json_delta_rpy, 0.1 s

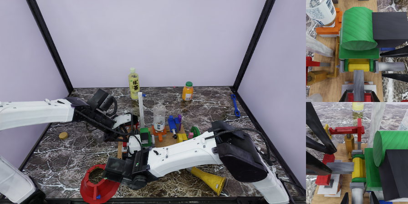R 198 66 80, 88 9 -47, 9 -100 -2, 26. L 242 116 105, 8 -60 -80, -99 -12 0, 29. Camera -171 -6 653, 76 1 -65, 0 -100 -1

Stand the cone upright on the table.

{"right": {"position": {"x": 0.4, "y": 0.1, "z": 0.1}, "grip": 0.28}}
